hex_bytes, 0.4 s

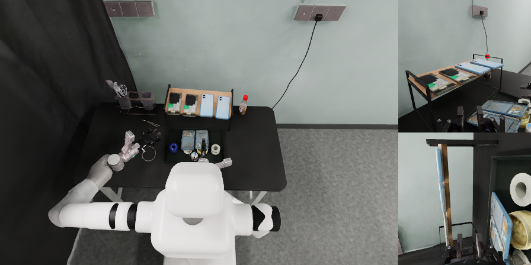R 39 1134 640, 3 24 97, -1 97 -24, 22. L -214 1064 658, 72 0 69, 69 0 -72, 21. Camera 1263, 1 85 53, 100 -1 0

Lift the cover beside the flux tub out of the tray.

7D09747397677E17F4B01800800800800800800B0B
